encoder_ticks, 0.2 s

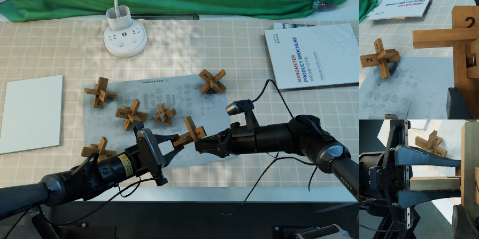R joints 15 82 -35 79 59 -65, 208 -51 162, 5 88 -47, 47 -44 -77, 25. L joints -52 79 -21 14 -32 13, 215 14 141, 51 -77 -38, -86 -42 -30, 24. Camera -21 -4 855, 38 1 -92, 2 -100 0
2220,2983,1646,2950,2719,1309,25,1461,2945,1808,2204,1689,2194,24

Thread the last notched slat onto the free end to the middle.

2236,2991,1657,2966,2702,1301,0,1462,2945,1808,2204,1689,2194,0
